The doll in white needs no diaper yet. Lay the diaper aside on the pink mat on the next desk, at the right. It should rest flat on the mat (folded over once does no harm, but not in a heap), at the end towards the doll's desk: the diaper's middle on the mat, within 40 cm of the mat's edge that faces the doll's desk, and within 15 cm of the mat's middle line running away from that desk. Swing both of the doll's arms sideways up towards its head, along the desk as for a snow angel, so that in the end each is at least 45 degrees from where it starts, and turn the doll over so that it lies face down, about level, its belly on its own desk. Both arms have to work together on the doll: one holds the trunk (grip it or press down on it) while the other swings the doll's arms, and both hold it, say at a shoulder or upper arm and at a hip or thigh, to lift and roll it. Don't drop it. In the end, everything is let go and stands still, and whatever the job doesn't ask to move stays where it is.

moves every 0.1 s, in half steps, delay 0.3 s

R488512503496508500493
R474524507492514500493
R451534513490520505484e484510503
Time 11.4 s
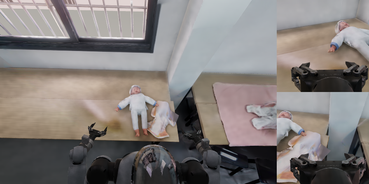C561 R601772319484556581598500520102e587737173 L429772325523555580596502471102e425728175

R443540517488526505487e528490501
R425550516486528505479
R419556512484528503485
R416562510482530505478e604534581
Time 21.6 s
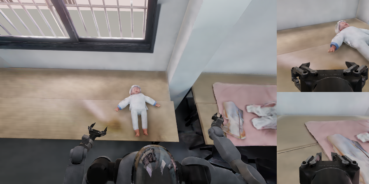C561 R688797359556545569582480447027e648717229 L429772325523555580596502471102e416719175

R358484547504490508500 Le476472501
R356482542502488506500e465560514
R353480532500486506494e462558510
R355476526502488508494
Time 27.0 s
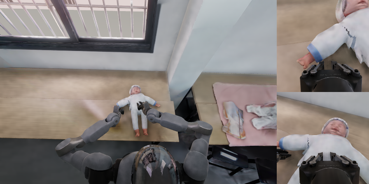C561 R501790381465566567588500547020e613734299 L461812375510578561599500483020e388734269

R502506498 L479498553e502480540
R502504498 L485500549
R502504498 L488502545
R502504498e505480512 L498502532
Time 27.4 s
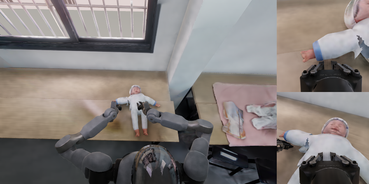C561 R501790381465566567588500547020e613732301 L456812385510578561599500483020e388732274

R502504498e505478514 L499500528e506484530
R502504498 L503500514e501484522
R502504498 L498498506
R502504498
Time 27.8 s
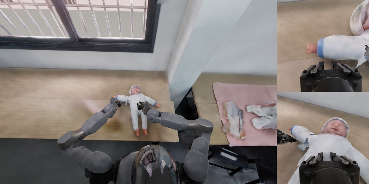C561 R501790381465566567588500547020e613730302 L454812393510578561599500484020e390731279

R502504498
R502504498
R502504498
R502504498
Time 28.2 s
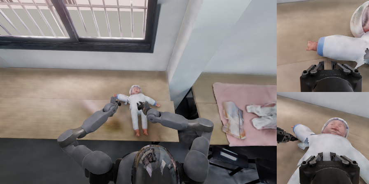C561 R501790381465566567588500547020e614729302 L454812395510578561599500484020e390729281

R502504498
R502504498
R502504498
R502504498
R502504498
R502504498
R506484492498504500500 L497494480500502500500
R509466485496508500500 L494488460502504500500
R527452477494510498500 L497462450504508498500
R541438476496512500500 L503440446506510498500
R567454476496514500500 L504410454508512498500e452428462
R587480473496516500500e558474463 L509398451508514496500e456422462
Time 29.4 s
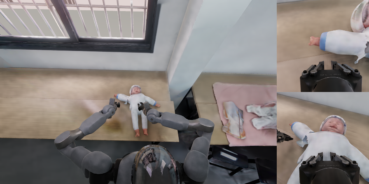C561 R504789378469569565590500543020e615729302 L452811389510578561598501482020e386725277

R595500473494518498500 L538398466510514495500
R589508471494516498500 L571410472508514496500
R569520476494514500500 L603444487508514496500
R557530483494514500500 L612470504510514497500
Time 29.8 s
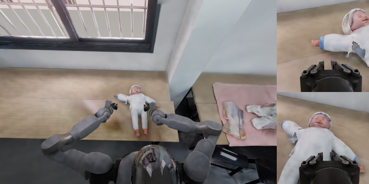C561 R520785373478573565594500533020e624725296 L451794380516575564597501475020e378714270

R528540491496512500500 L622492506506514496500
R508546498496512500500 L611492508506512496500
R494542500498508500500 L597494511506510498500e539530554
R492530504498506502500 L587496510504510498500e537520552
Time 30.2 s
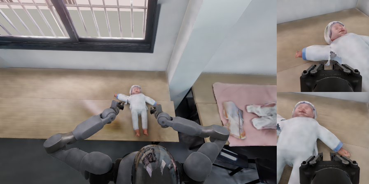C561 R535791369486577563597499523020e630724289 L470785378524571566594500466020e381717274

R492512504 L575494510504508498500
R492498504 L565496509504506500500
R488490505 L552498505504506500500
R490490505 L546498506504504498500e520494533
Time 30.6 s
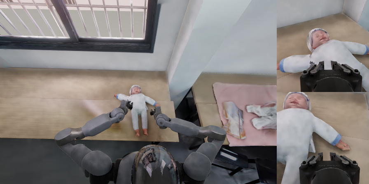C561 R536800368490579561598499518020e628727289 L490784380530568566591500459020e389724284

R490490505 L524500505e509486526
R490490505 L510498503
R490490503 L500498502
R494494502
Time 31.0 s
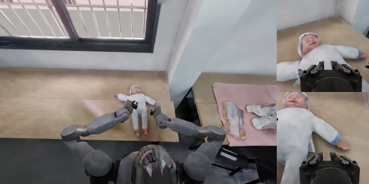C561 R536801368490579561598499517020e628728289 L500784381533567567590500456020e394726290

R498496502 L502496500
hold
hold
hold
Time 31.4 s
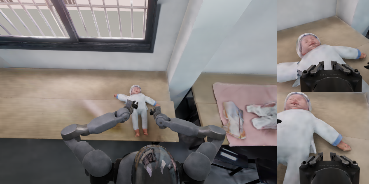C561 R535800369489578561598500517020e628728290 L500784381533567567590500456020e394726291

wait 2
R498510506 L506518506
R497522514 L513536511
R499536526 L513548509
R500546530 L506546506e511500513
R501546528 L502534502e505492514
R501542524 L498524502
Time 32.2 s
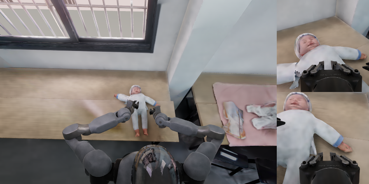C561 R534802371488578562598501518020e627728290 L502787383533566568590500456020e395727292

R501534520 L496522498
R501528518e486520499 L496520496
R509516516e494514494 L496518494
R519508517 L496518494e498488508
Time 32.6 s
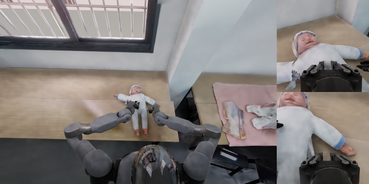C561 R534810376489578561598501518020e624731292 L503791384534565568590500456020e397726294

R532502530 L496518494e499484510
R542502540 L494518492
R545498554 L494516492
R543498560 L494516492
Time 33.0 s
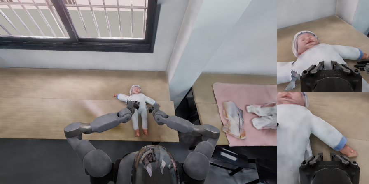C561 R535813379488578561598501518020e622732292 L503791384534565568590500456020e397726294

R538496568 L494516492
R528496571 L494516492
R514496567 L494516492e498488506
R507496566 L496514494e498486508
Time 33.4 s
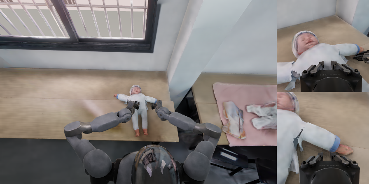C561 R542813389488579561598501518020e623730293 L503791384534565568590500456020e397724295

R501496558 L496514494
R497496552 L496514494
R494496542 L496514494
R494496534 L496514494
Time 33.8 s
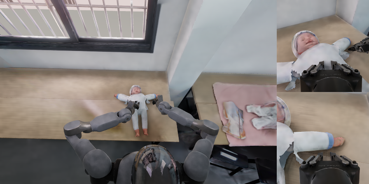C561 R544813401489579561598501518020e619729298 L503791384534565568590500456020e396723296

R497498520 L496514494
R498498508e497490510 L496514494
Re500490506 L496514494
L496514494
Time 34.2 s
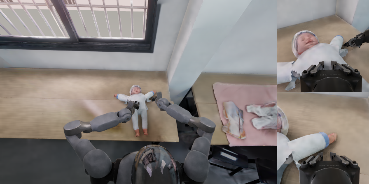C561 R543813408489578561598500517020e615728302 L503791384534565568590500456020e396723296

L496514494
L496514494
L496514494
L496514494
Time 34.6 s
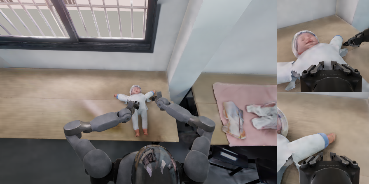C561 R543813408489578561598500517020e615727302 L503791384534565568590500456020e396722296

L496514494
L496514494
L496514494
L496514494
L496514494
R511492483 L496504494496502504500
R520486467 L496496494494504504500
R533480444499502516500 L496482494494506504500
R534476428498504532500 L500468496494508504500
R533474408496506540508 L512456507494508504513
R514472393494504544508 L523446521496510502513e512460535
R494476382494502546518 L540458538496510502521e529458553
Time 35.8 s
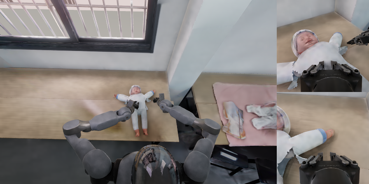C561 R546809401483577561598508517020e623725296 L502790383533569564588501453020e396720298

R486478385494504546514 L546480546494510506514
R478482381494504546521e545494398 L551498547494512506520
R478482383494506546514e537492400 L547502550494510506514
R480484383492506546521 L539508548494508506519e555462555
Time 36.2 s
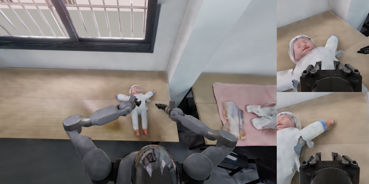C561 R548803381461569560591540514034e639722276 L507785386535574557585501447039e399714304

R480482383494504546515 L542506544494510504512e553452553
R480486389494504542520 L530510544496508506516
R480492389492504540513 L528514539494506504510
R469496407494504538517e502508454 L524518531496506504513
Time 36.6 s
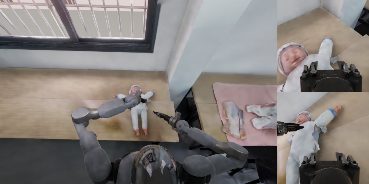C561 R543798359441553560572569510058e646719259 L517787393536579549580501440061e411710315

R462504424494504532511e492528464 L518516531498506504509e540462530
R455512472495502522509 L515518523496506502507e538454528
R453520512497502510500 L509514526498504504500
R460516532 L507512522500504502500
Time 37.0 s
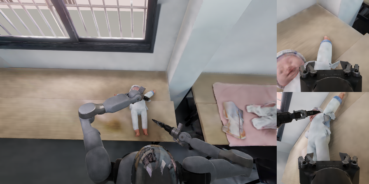C561 R538796339429536561549587506079e648718249 L523792398536583543576500435077e420707321

R467510530 L513510513500504502500
R487506519 L509502512e519472513
R496500508 L508496506e513472509
L504488508
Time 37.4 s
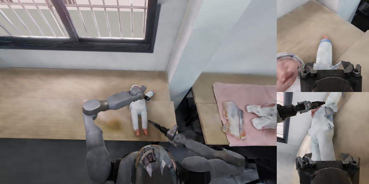C561 R529800340427532561542590504085e644727250 L524797402536585540574501433081e426702325

L506490506
L506490504
L506490504
L506492504
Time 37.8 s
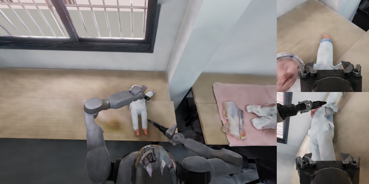C561 R528800341427531561542591504085e643729251 L525798402535585539574501433081e428699326

L504494502
L504496502
hold
hold
hold
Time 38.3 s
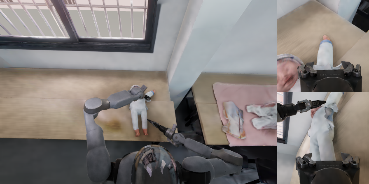C561 R528800341427532561542590504085e643729251 L525797403535585540574501432081e428699326

R492504508 L504510506
R483508517 L507520514
R471510528 L507536518
R468514532 L505544522e543492514
R466514532 L507546522498496500500e547490516
R466516530 L503540528
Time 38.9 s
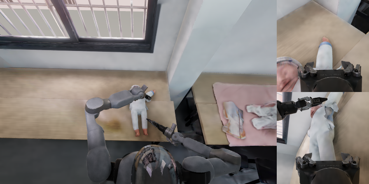C561 R526801344427532561543590504085e641731253 L527798404536584540573501432081e431700327

R469514526 L503536522
R473512521 L503536514
R479512517 L503530512
R483510513 L501524510e526500505
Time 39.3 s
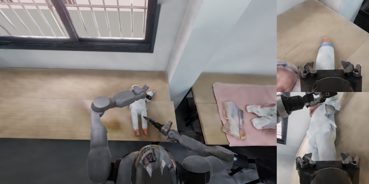C561 R519803350427532561542591504085e636737257 L530806408536584540574500433081e439700329

R490506507500498500460e490514497 L496516506500498502460e516492503
R496504500500498500460e494508492 L492506506500500502460
R502504500500500500460 L488502507500500502460
R498498500500500500460 L490502505502498502460
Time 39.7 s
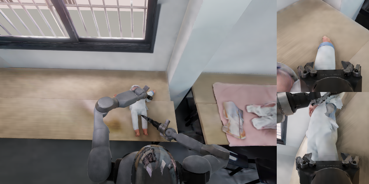C561 R515805353427531561542591504080e633741260 L532811410536584540574499433077e443702330

R498498500500500500460 L490502505502498502460
R498498498500500502460 L492502504500500502460
R498498498500500502460 L492502502
R498498500500500500460 L492502504
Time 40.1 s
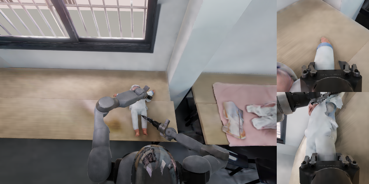C561 R515806353427532560543590504048e633742259 L532811410536584540574500433066e444701330

L492502504
L492502502
L494502502
L494502502
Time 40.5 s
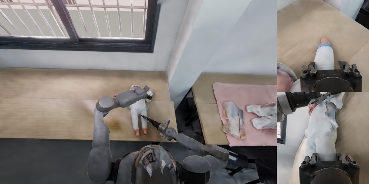C561 R515806353427532560543590504048e633742259 L532811410536584539574500433065e444701330

L496502502
L496502502
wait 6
R500498498 L500490500
R500496498 L500482500
R502488500500498498490 L500462500500498498490
R504484502502498496490 L508442500
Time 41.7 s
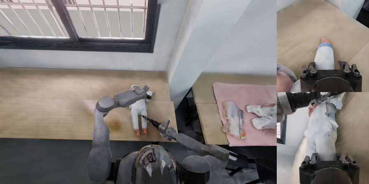C561 R515805353427532560543590504047e633742259 L531811410536585540574500433065e444701330

R506476506502500494490 L514426499500500492490
R506474506502500494490 L516420493499500490490
R506466508502498494490 L510424491499500490460e476446499
R509466510504498494490 L511428489499500490460e480444499
